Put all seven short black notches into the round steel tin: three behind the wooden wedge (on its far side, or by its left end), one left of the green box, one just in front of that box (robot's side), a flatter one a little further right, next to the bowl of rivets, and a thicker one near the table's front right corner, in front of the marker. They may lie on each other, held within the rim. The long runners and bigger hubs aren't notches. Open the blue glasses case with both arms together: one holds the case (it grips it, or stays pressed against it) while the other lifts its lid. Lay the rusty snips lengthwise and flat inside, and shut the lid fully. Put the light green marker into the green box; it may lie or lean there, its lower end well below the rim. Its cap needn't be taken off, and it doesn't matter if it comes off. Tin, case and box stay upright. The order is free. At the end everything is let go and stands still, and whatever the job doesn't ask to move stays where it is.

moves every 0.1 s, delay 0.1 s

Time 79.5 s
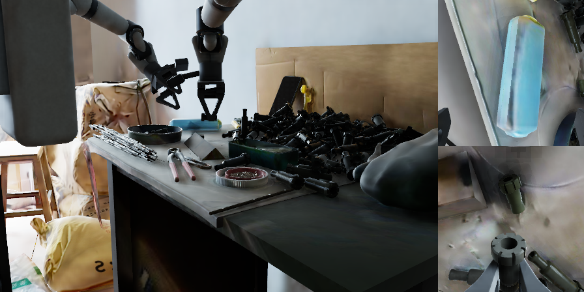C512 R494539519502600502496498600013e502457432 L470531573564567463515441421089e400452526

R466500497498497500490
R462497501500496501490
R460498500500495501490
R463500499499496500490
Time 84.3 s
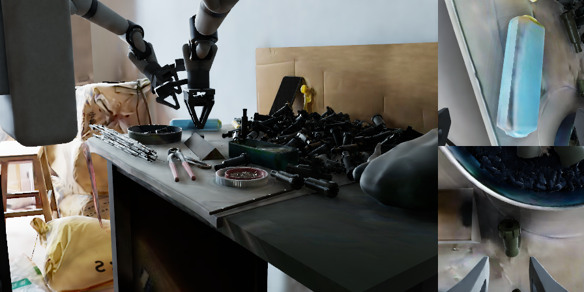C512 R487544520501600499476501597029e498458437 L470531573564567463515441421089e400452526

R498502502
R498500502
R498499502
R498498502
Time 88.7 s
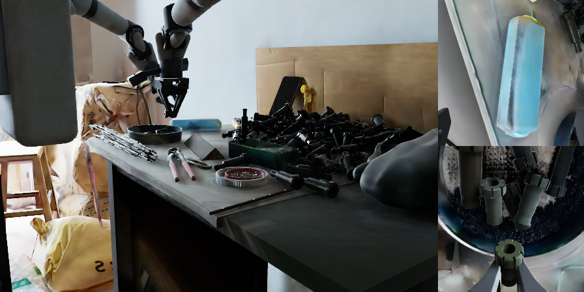C512 R468537523501600501464500593011e495457440 L470531573564567463515441421089e400452526

R464502502
R468502502499499500490
R479502501
R487507500
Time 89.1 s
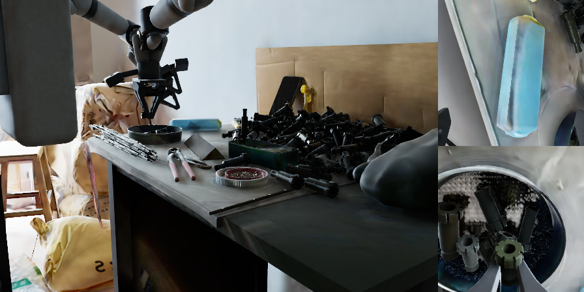C512 R454538524499600501461498592011e491459443 L470531573564567463515441421089e400452526

R494514499
R494516498499500499490
R495508500
R497506502
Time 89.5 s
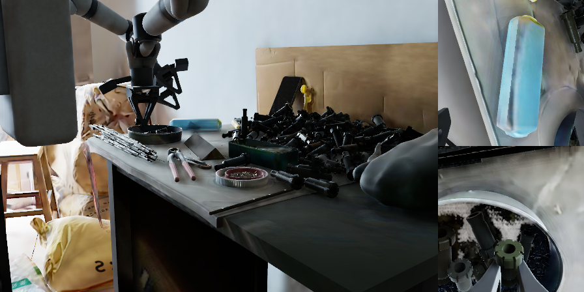C512 R451542523500600500461500592011e488461445 L470531573564567463515441421089e400452526

R501508501
R502510499
R501508499
R500506499
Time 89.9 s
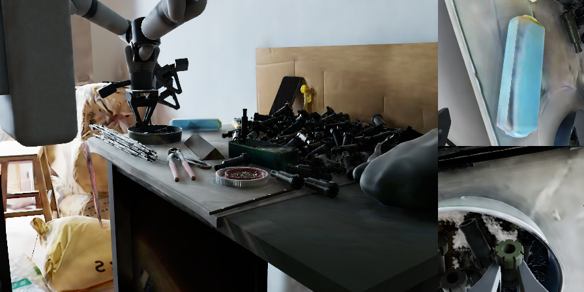C512 R450545524500600500462500592011e487463445 L470531573564567463515441421089e400452526

R499506499
R500506499
R501506500
R501504500500499499514
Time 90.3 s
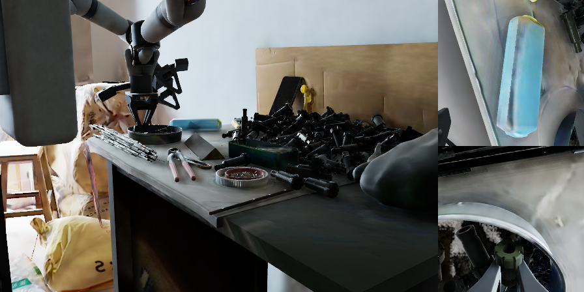C512 R450547524500600500462500592011e486464446 L470531573564567463515441421089e400452526

R500503499500499500510
R500501499500499500508
hold
hold
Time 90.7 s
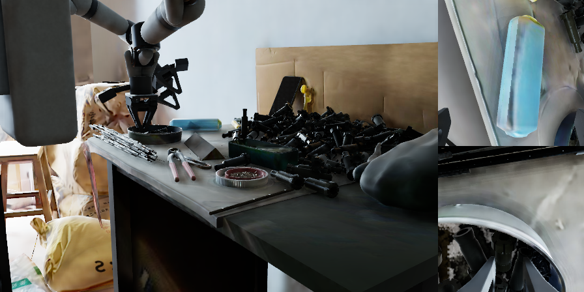C512 R450547524500600500461500592020e486464446 L470531573564567463515441421089e400452526

hold
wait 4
L497503500504505496460
L494507500508511492460
L489511500510514491460
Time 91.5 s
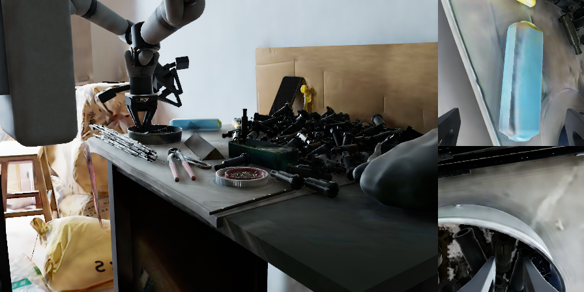C512 R450547524500600500461500592020e486464446 L471531574566565463508445417065e400452526

L488514498510513492460
L491510500510513491462
L491507502510513491478
L492508501510513490500
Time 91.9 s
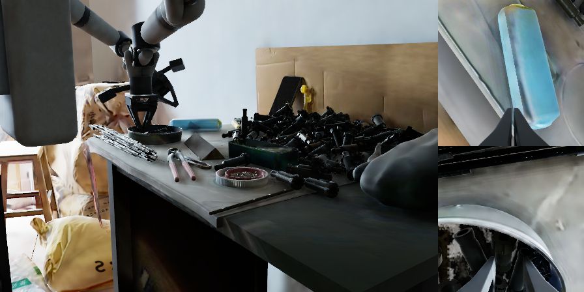C512 R450547524500600500461500592020e486464446 L468535573567563459484459410001e397456525

L491511499510513491500
L494512497509513491500
L497511496509514490500
L499513494507511492500
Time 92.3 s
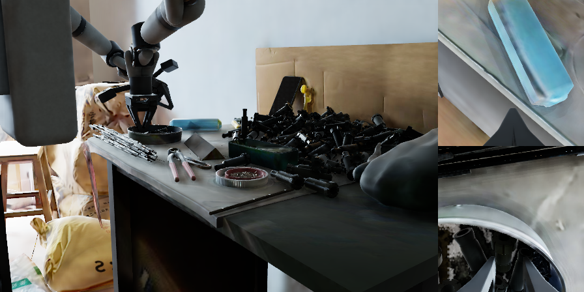C512 R450547524500600500461500592020e486464446 L464537575567560456460480411000e398463524

L501516491505508495500
L505516490502504497500
L508513491
L509512492
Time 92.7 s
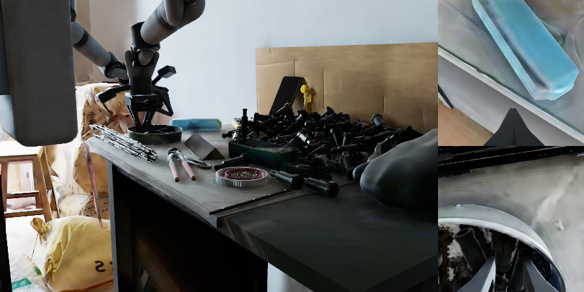C512 R450547524500600500461500592020e486464446 L465542572567559454453485413000e401468523

L508512494
L507510495
L506508492
L506507489
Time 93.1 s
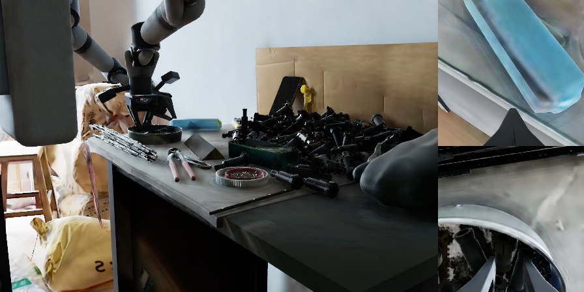C512 R450547524500600500461500592020e486464446 L468546570568558455454486413000e402470522

L503506489
L497504491496497503500
L495502490493494506500
L495502492495496505500
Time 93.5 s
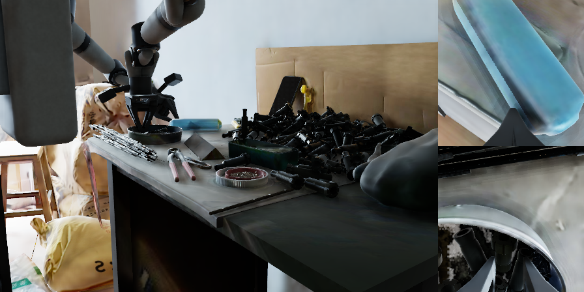C512 R450547524500600500461500592020e486464446 L470547565567557453455482413000e400469522

L496502494496496504500
L497501492495495504500
L497502489495496504500
L497501492495495504500
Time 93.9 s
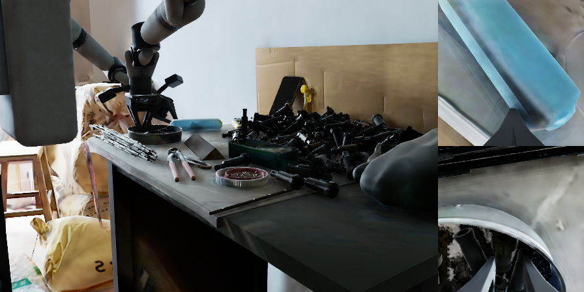C512 R450547524500600500461500592020e486464446 L470547561567557453461473412000e396466523

L497502493495494505500
L497502493495495505500
L498501493495496504500
L499500496496496504500
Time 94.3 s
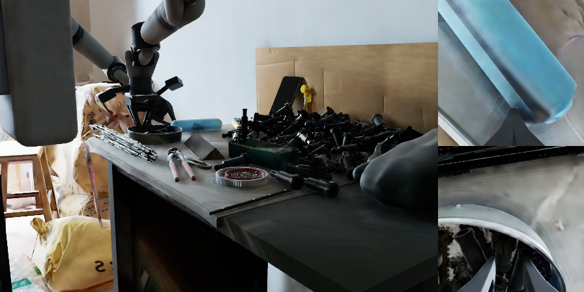C512 R450547524500600500461500592020e486464446 L469549558567558453469464412000e393464523

L500500496496496504500
L500500495495495503500
L500500495495495503500
L499501495495496504500
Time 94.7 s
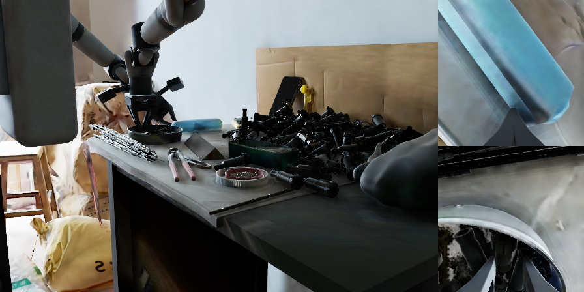C512 R450547524500600500461500592020e486464446 L469548556567557453477457413000e393462523

L499501496497497504500
L500500496497497503500
L500500496496496503500
L499501495495495504500
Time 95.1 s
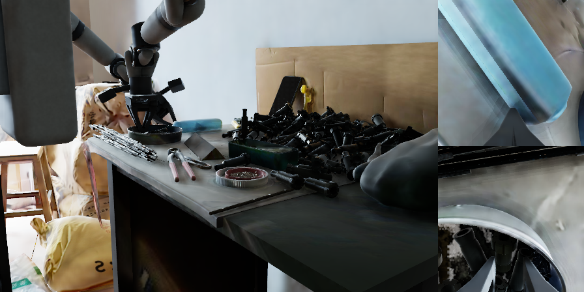C512 R450547524500600500461500592020e486464446 L470548554567557453483451415000e392461524

L499501495495496504500
L499500495495496504500
L500500495496496504500
L500500497498498502500
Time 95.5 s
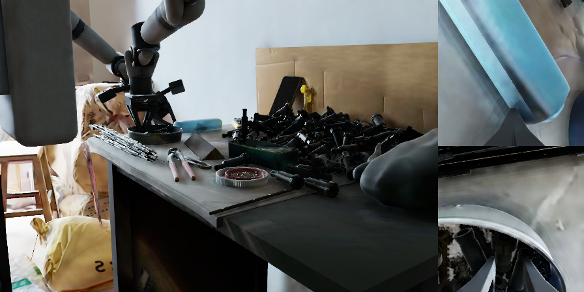C512 R450547524500600500461500592020e486464446 L470548552567557453490444417000e392460524

hold
L498501500
hold
hold
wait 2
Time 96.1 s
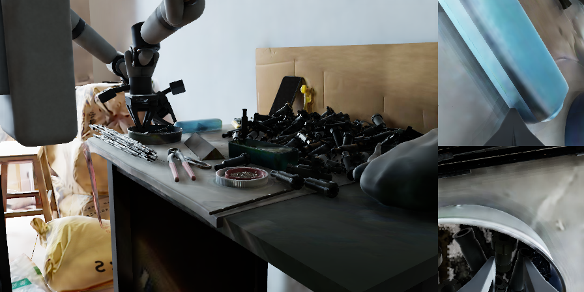C512 R450547524500600500461500592020e486464446 L470548552567558453492444418000e392460524

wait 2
R500488500
R500475500
R502465502
R505464503
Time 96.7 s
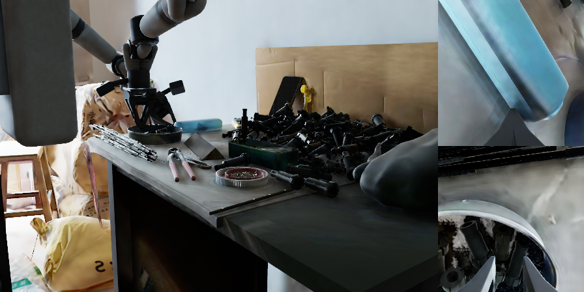C512 R449539524500600501459499591020e487461445 L470548552567558453492443418000e392460524

R515477510502499496540
R524488518504496492540
R527497523505495491531
R527498527507495492511
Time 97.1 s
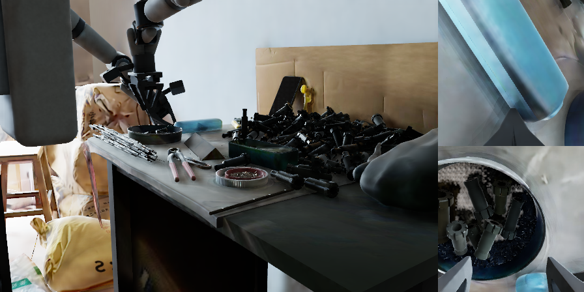C512 R456534528507600504456500590057e488456446 L470548552567558453492443418000e392460524

R522497528508493492500
R522497528507493492500
R513498517504496496500
R510497515504497496500
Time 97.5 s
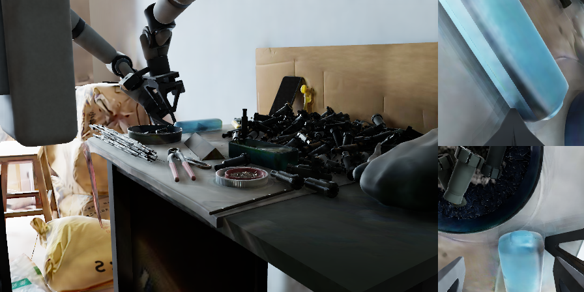C512 R467534538519597513449498586064e484453450 L470548552567558453492443418000e392460524

R511498517504496495500
R513499517504496495500
R507499511503498498500
R502502508
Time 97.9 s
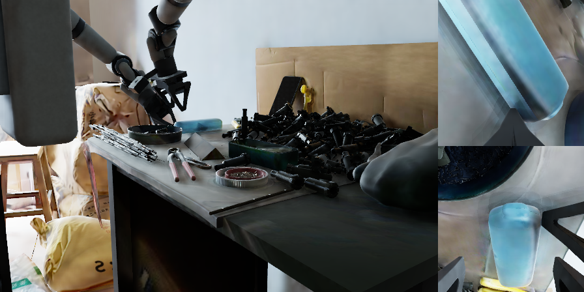C512 R472534543524595519444498583064e482452452 L470548552567558453492443418000e392460524

R502505508502499500500
R502507506
R500506505
R499504505501499500500e497508501
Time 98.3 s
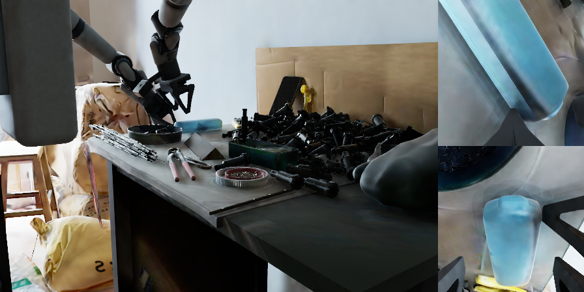C512 R474536545525595520443498582064e479453453 L470548552567558453492443418000e392460524

R498502505e499509500
R499505502
R501504501
R500503503
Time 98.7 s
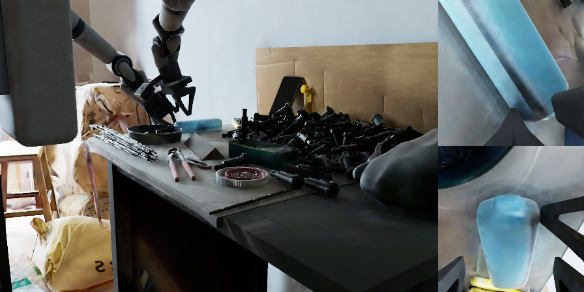C512 R475538547526594521442497582064e478455454 L470548552567558453492443418000e392460524

R499502503
R497500503
R497499502e502505498
R498499502e503505498
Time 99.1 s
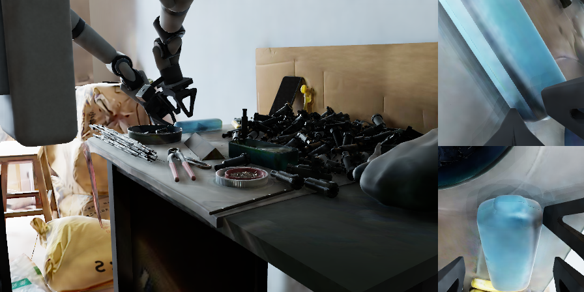C512 R476538548526594522442497582064e477455454 L470548552567558453492443418000e392460524

R497500500
hold
hold
R501505499499499499500 L502500500
R502509498498498498500 L504500502
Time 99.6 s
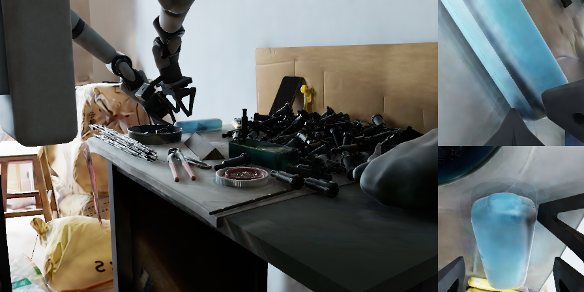C512 R475538548526594522442497581064e477456454 L470548552567558454492444418000e392460524

R503511498498499498500 L504499503
R498505502 L503500502
R496503504e498508501 L504499501
R498505503e499510500 L505499503
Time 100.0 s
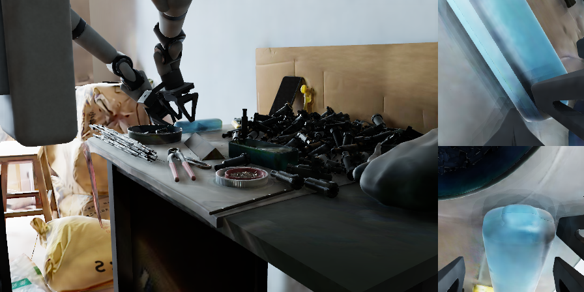C512 R477542547528594520441501581064e474457456 L470549553567558454493444418000e393460524

R499509500 L505498504
R499508500 L506496504
R499504502e499509500 L507496505
R496503503e502513498 L508496506
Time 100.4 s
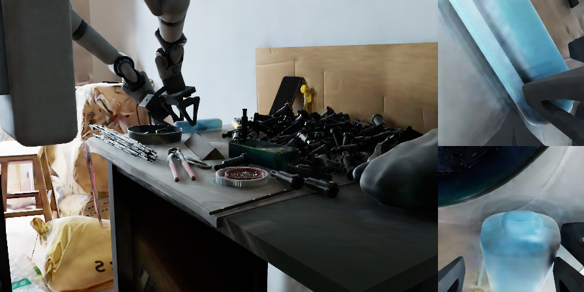C512 R478545547528594520441501581064e473459456 L471550553566559454493444418000e394461524

R498504501 L507496505
R499505499 L508496503
L508496504
R498499501e503513495 L507497505
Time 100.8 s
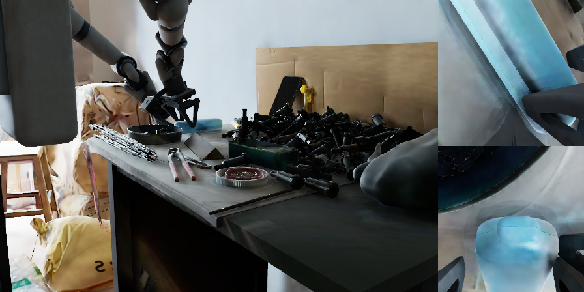C512 R478546547528594520441501581064e474462456 L472550555566559454493444418000e396462524

R498498502e504515494 L507496505
L507496505
R501502499 L508497503
R501500500500499500481 L508496505
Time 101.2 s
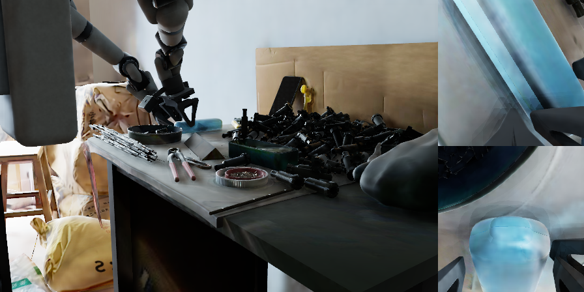C512 R477546548527594520441500581064e474464455 L473550556566559454493444418000e398463524

R501499501500499500481 L507496505
R501500501500500500491e501512496 L507496505
R500499501500500500494e501512496 L506496503
R498501499500500500495 L504497502
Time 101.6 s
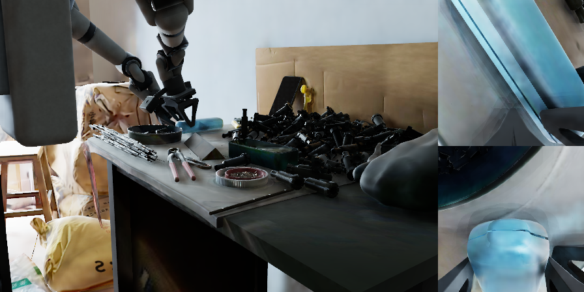C512 R477546548527594521440499580051e474466454 L475550557566559454493444418000e399463524

R502501498499500499495 L503497502
R504500499499501499504 L502497502
R502498501 L502496502
L503496502
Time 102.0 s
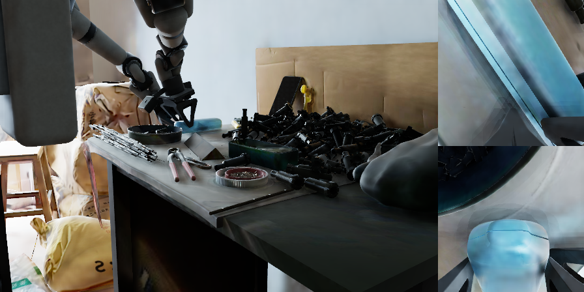C512 R477546548527594520441500580051e474467454 L475549557566559454492444418000e400464524

L502498501
hold
hold
hold
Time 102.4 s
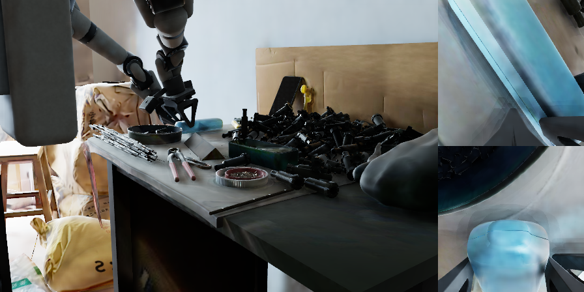C512 R477546547528594520441501581051e474467454 L476549557567558454492444418000e400464524

L501500499
L502500498
L502500497
L502501496
L503501495
L502502496
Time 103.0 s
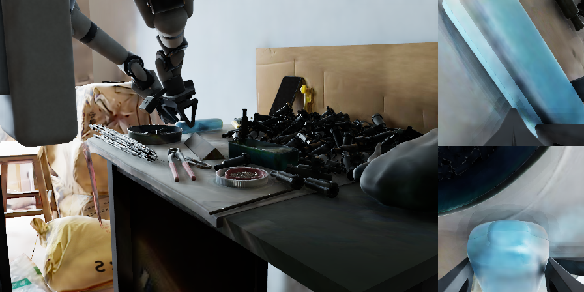C512 R477546547528594519441501581051e474467454 L477548557567558453491444418000e400464524

L500503496
L499503496
L499503496
L499503496
